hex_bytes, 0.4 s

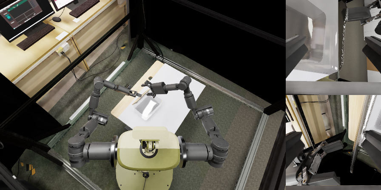R 27 1101 610, -72 64 27, 48 74 -48, 78. L -19 1122 564, 83 55 -8, 48 -79 -37, 78. Camera 1387, 1 89 46, 100 -1 0

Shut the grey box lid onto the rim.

7E18DB7C28008008000008807388228437C071D000
